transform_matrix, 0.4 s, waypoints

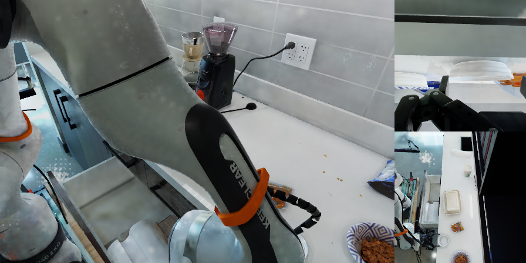R 379 -390 27, 86 0 -50, 0 100 -1, 89. Camera 32 -481 576, 57 58 -58, 71 -70 0
matrix: -0.503 -0.001 0.864 0.379 -0.005 1.000 -0.002 -0.390 -0.864 -0.005 -0.503 0.027; gripper: 0.089

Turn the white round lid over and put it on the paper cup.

matrix: -0.500 -0.011 0.866 0.395 -0.011 1.000 0.006 -0.393 -0.866 -0.006 -0.500 0.020; gripper: 0.088
